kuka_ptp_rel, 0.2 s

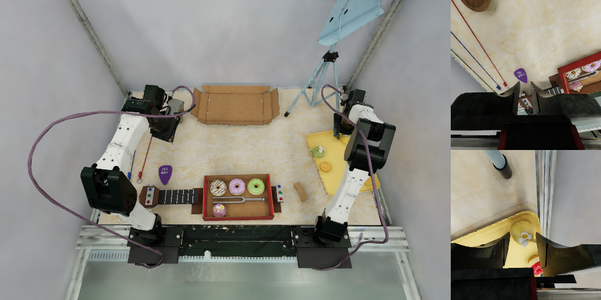R joints -19 124 92 -34 11 -15, 438 -499 27, 30 -31 -90, -16 -95 28, 59. L joints -8 90 86 -65 6 15, 330 256 189, 34 -15 -93, -42 -91 0, 24. Camera -162 0 960, 50 4 -87, 1 -100 -4

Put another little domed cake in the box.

R: PTP_REL {A1 -0.02, A2 -0.13, A3 -0.26, A4 0.46, A5 -0.21, A6 0.07}
R: GRIP(41.0)
L: GRIP(23.9)
